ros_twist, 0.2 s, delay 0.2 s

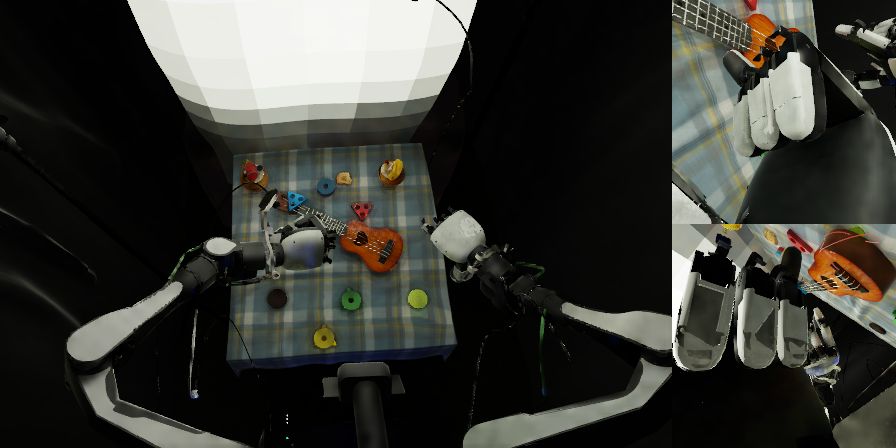R 403 -220 67, 2 42 -91, -87 -44 -22, 93, tips 37 135 71, 40 13 87, 26 79 3, 39 82 -12, 57 74 -22. L 463 84 75, 48 -7 -87, -11 -99 2, 52, tips 21 -111 82, 23 -38 89, 19 -76 14, 35 -76 4, 52 -75 -7. Camera 71 33 1095, 37 -2 -93, -6 -100 -1

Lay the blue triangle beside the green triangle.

right_twist: {linear: {x: 0.000, y: 0.000, z: 0.000}, angular: {x: 0.00, y: 0.00, z: 0.00}}
right_gripper: {position: 0.093}
right_thumb: {thumb_x: 0.000, thumb_y: 0.000, thumb_z: 0.000}
right_index: {index_x: 0.000, index_y: 0.000, index_z: 0.000}
right_middle: {middle_x: 0.000, middle_y: 0.000, middle_z: 0.000}
right_ring: {ring_x: 0.000, ring_y: 0.000, ring_z: 0.000}
right_little: {little_x: 0.000, little_y: 0.000, little_z: 0.000}
left_twist: {linear: {x: 0.083, y: 0.016, z: -0.002}, angular: {x: -0.05, y: 0.05, z: 0.31}}
left_gripper: {position: 0.060}
left_thumb: {thumb_x: -0.001, thumb_y: -0.005, thumb_z: 0.000}
left_index: {index_x: 0.000, index_y: 0.000, index_z: 0.000}
left_middle: {middle_x: 0.000, middle_y: 0.000, middle_z: 0.000}
left_ring: {ring_x: 0.000, ring_y: 0.000, ring_z: 0.000}
left_little: {little_x: 0.000, little_y: 0.000, little_z: 0.000}
